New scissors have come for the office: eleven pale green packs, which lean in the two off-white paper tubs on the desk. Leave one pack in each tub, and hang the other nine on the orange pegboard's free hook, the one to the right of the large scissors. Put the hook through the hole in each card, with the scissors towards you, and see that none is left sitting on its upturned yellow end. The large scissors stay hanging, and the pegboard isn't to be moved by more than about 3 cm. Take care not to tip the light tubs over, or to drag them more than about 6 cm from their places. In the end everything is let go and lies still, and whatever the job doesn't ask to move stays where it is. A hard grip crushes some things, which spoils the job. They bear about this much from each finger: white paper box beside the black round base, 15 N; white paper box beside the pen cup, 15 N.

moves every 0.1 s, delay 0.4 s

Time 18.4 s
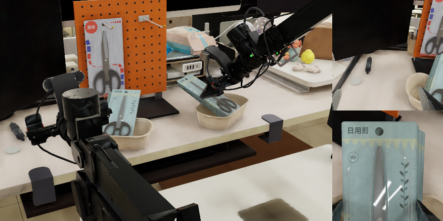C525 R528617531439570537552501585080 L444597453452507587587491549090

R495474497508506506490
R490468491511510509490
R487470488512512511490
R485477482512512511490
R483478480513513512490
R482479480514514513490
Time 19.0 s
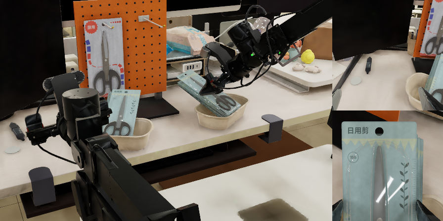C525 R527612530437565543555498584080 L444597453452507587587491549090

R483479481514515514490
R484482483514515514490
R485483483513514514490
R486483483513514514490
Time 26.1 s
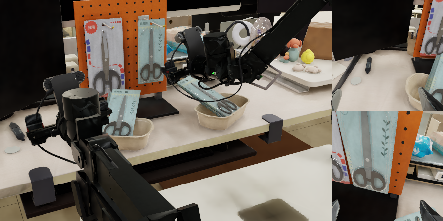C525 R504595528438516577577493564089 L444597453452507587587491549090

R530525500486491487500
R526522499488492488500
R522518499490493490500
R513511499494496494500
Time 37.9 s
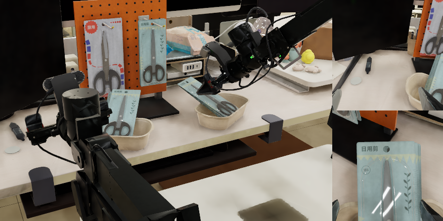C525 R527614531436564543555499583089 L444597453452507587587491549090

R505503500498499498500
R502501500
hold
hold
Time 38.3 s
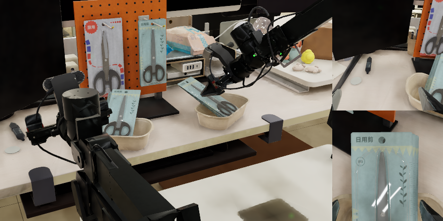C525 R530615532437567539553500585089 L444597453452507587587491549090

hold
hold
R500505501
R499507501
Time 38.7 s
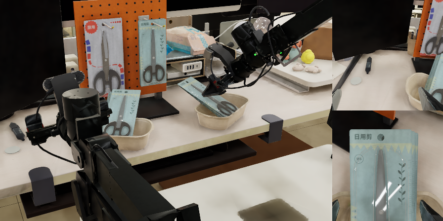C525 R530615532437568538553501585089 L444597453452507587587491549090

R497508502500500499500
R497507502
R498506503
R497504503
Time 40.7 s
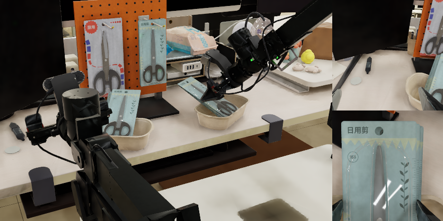C525 R529620533438569537552501585080 L444597453452507587587491549090

R498469500505505504490
R493462495508507508490
R489464491510509509490
R484472483511511511490
R481475480512512512490
R480476479513513514490
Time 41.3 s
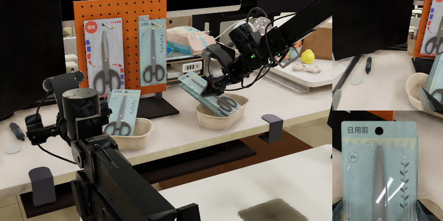C525 R528614532438566542555498584080 L444597453452507587587491549090

R480475480514514514490
R481475481514514515490
R483478481514514514490
R485479481514514515490
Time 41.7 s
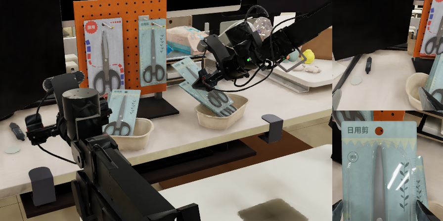C525 R522606524436552557563494577080 L444597453452507587587491549090

R485479481513514515490
R484475484513514515490
R483471488514514515490
R481463495514514515490
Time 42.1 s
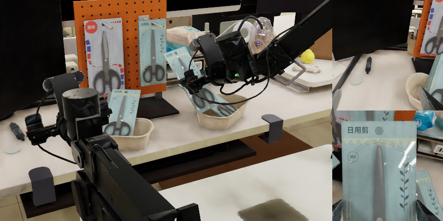C525 R514599515439531573574492566080 L444597453452507587587491549090

R480459500514513514490
R488470502509508510490
R498485502504504505490
R501494501
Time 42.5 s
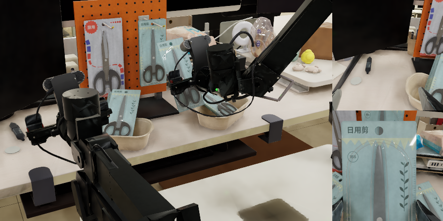C525 R507592508447508585585495553080 L444597453452507587587491549090

R499496500
R499497500
R499498500
R499498500
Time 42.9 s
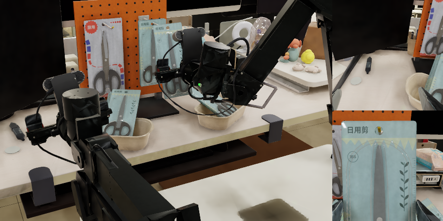C525 R504584508456495590590499544080 L444597453452507587587491549090

hold
hold
hold
hold
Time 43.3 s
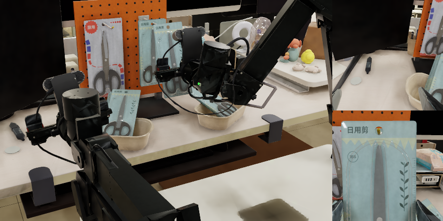C525 R503584508456494590590499544080 L444597453452507587587491549090

R497500505
R494501509
R494503510
R495504509
R495504508
R495505508
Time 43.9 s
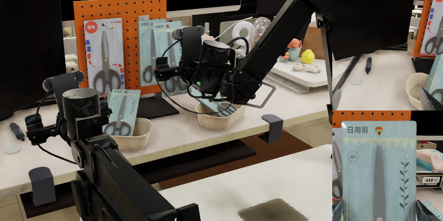C525 R503583509456494590590500544080 L444597453452507587587491549090

R495506509
R494506510
R490505519502499501490
R488504524505499502490
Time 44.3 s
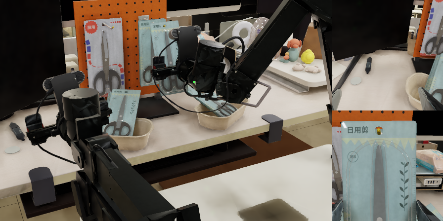C525 R501584513456494590590499544080 L444597453452507587587491549090

R489502525506500503490
R494500514504500502490
R495500511503499501490
R494500511503499501490
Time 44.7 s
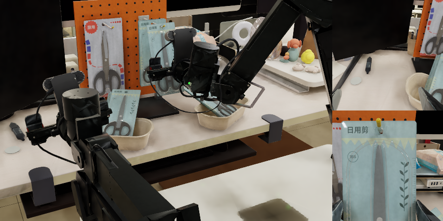C525 R498586518456492589590500544080 L444597453452507587587491549090

R493500512504499501490
R495500510503500501490
R496500507
R496500507502500501490
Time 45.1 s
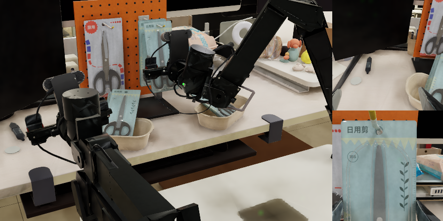C525 R495587525456486589590500544080 L444597453452507587587491549090

R496500507
R497500507503499501490
R497500506
R498500503
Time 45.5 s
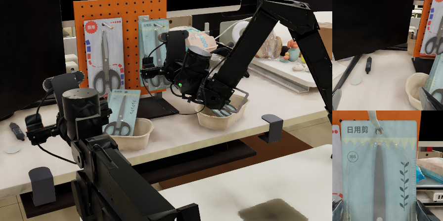C525 R493587528457483589590500544080 L444597453452507587587491549090

hold
hold
hold
R500500499500500500514
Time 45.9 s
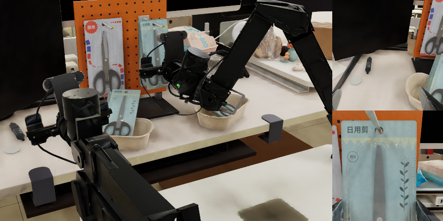C525 R492587531457480588590500544080 L444597453452507587587491549090

R500500498500500500511
R506502492499499499508
R511504485497498497500
R515507486493495494500
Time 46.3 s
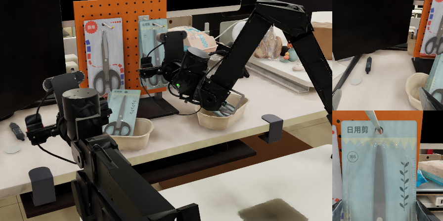C525 R492587531457480588590499544080 L444597453452507587587491549090

R517510493490494492500
R517516499487492490500
R517520501486491488500
R517522501485490487500
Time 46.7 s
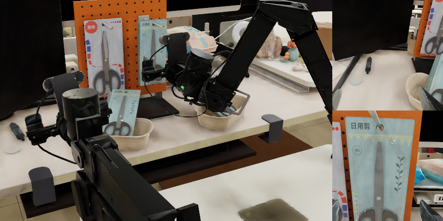C525 R494588527454483587588498547089 L444597453452507587587491549090

R517523500484490487500
R518524500484491487500
R520524500484491487500
R524526501484491486500
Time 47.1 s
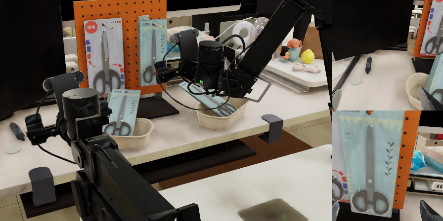C525 R501592527444501583583494556089 L444597453452507587587491549090

R526527502484490486500
R529529503485490486500
R532530503485490486500
R530528502486491487500
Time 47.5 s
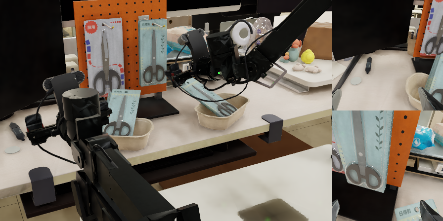C525 R507598528436525573574493567089 L444597453452507587587491549090

R526524501488492489500
R522520500490493491500
R514513499494496494500
R511510499495496495500
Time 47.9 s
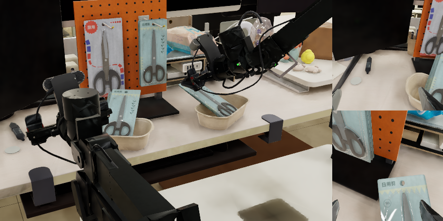C525 R518607531434547558564495577089 L444597453452507587587491549090

R511509500495496495500
R512508501496497495500
R509507500497498496500
R508506500497498496500
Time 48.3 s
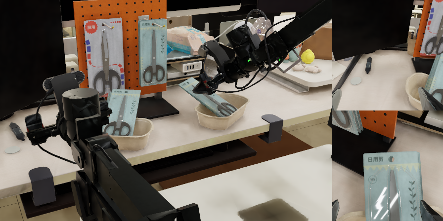C525 R524613532435559548558498581089 L444597453452507587587491549090

R508505501497498496500
R508506501497498496500
R508507500496498497500
R506506499497499497500
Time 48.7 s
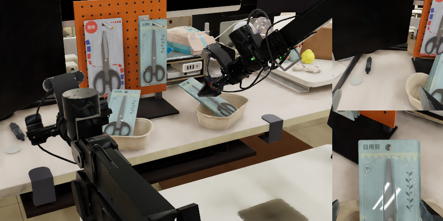C525 R528615532436564543555499584089 L444597453452507587587491549090

R504504499
R502503499
R501502499
R501502499
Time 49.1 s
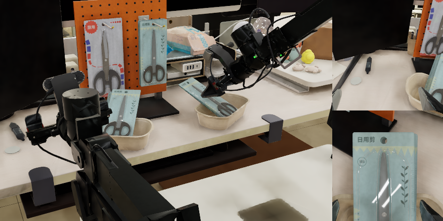C525 R530616533437567539553500585089 L444597453452507587587491549090

R502502499
R502502499
hold
hold
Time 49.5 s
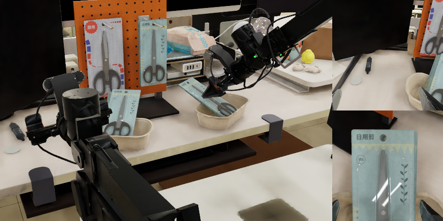C525 R530617533437568539553500585089 L444597453452507587587491549090

hold
R500504502
R499506503
R498507504
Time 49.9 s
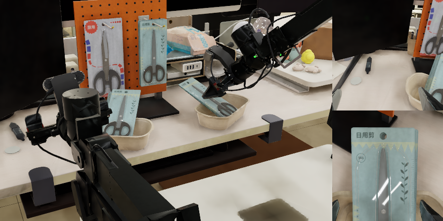C525 R531617532438568538553500585089 L444597453452507587587491549090

R498505504
R498505504
R498506503
R498505502
R498503501
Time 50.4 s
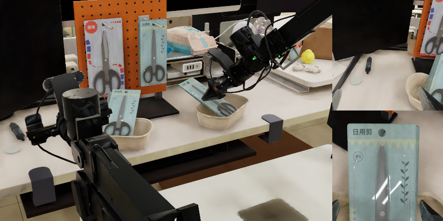C525 R530619533438569538553500585089 L444597453452507587587491549090

hold
hold
hold
hold
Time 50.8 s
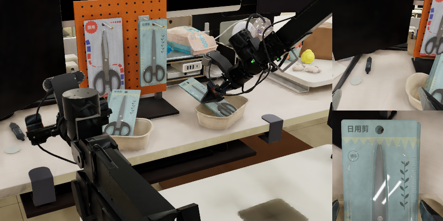C525 R530621534439569538553500585089 L444597453452507587587491549090

R500500500501500501480
R500500500500500501480
R500499500500500501488
R500499500500500501490
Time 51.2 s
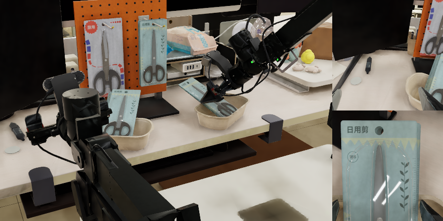C525 R529621534438569538553500585089 L444597453452507587587491549090

R500499500500500501490
R500499500500500501490
R499484500502502502490
R498468500505504504490
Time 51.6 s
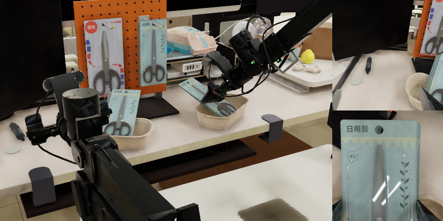C525 R530622534438568539553500585080 L444597453452507587587491549090

R494461497508506506490
R491464494509508507490
R486472485510511509490
R483476481511513510490
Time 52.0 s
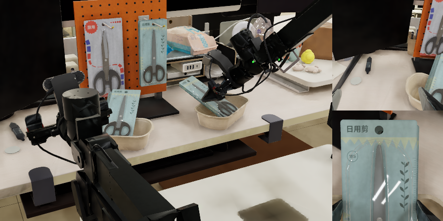C525 R529619534437567540553500585080 L444597453452507587587491549090

R481478479512514511490
R481476480514515513490
R489483489510511510490
R490485490509511509490
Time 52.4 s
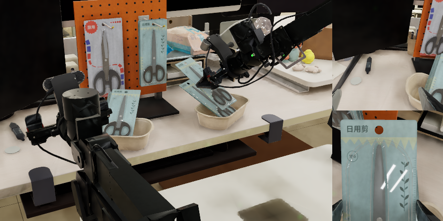C525 R525607528435556552560496580080 L444597453452507587587491549090

R488484486511513510490
R483482478513514512490
R484480479514515514490
R484475484514516514490
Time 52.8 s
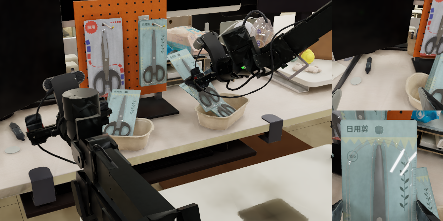C525 R518601520436540566570494571080 L444597453452507587587491549090

R483470487514515514490
R481464495514515514490
R481461500514515513490
R489472502509510509490
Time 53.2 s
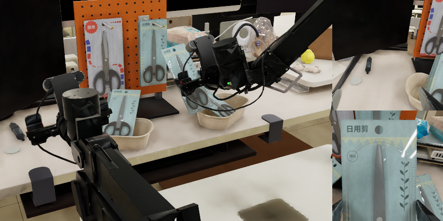C525 R511597511442521579579493561080 L444597453452507587587491549090

R499486502504505504490
R502496501
hold
hold
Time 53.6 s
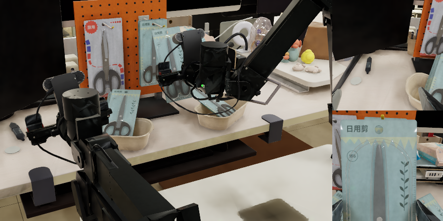C525 R503586508453499588588498547080 L444597453452507587587491549090

hold
R498501505
R495502510
R494503511
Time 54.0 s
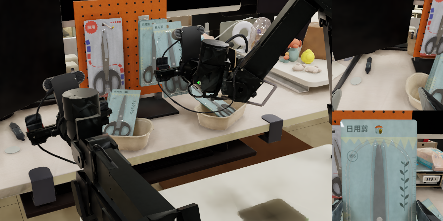C525 R503584508455496589589499545080 L444597453452507587587491549090

R494502510
R495504508
R494505508
R494505509
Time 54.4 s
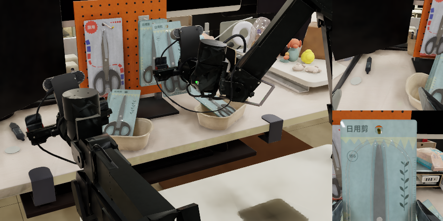C525 R502584510457496590590499543080 L444597453452507587587491549090

R494504510
R491504517503500502490
R488504522505500503490
R489501522506499503490
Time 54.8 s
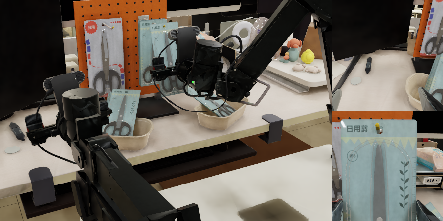C525 R501585514457496590590498543080 L444597453452507587587491549090

R494500513504499501490
R494500509504499500490
R494500510503500501490
R494500511503499501490
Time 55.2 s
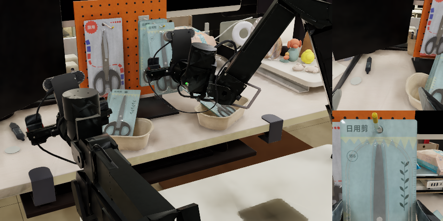C525 R497587520457491590590500543080 L444597453452507587587491549090

R495500509503499501490
R495500507503499501490
R496500507
R496500507502499500490
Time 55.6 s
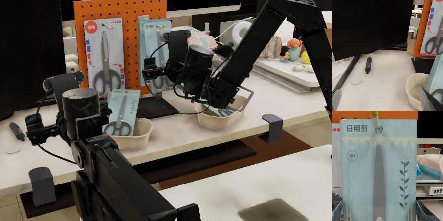C525 R495587525458487590590499543080 L444597453452507587587491549090

R496500507502499500490
R496500504
R497500502
hold
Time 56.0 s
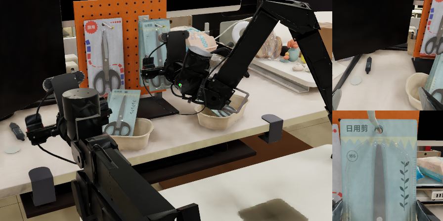C525 R494587528458484589590499543080 L444597453452507587587491549090

hold
hold
R499500499501499500514
R500500498501499500511
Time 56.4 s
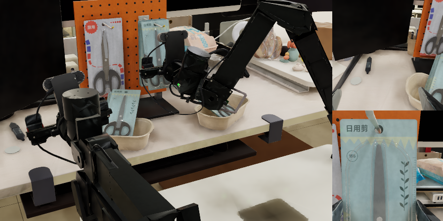C525 R493587529458483589590499543080 L444597453452507587587491549090

R505502492499499499508
R511505485497498498500
R515507487493496495500
R517510493490494493500
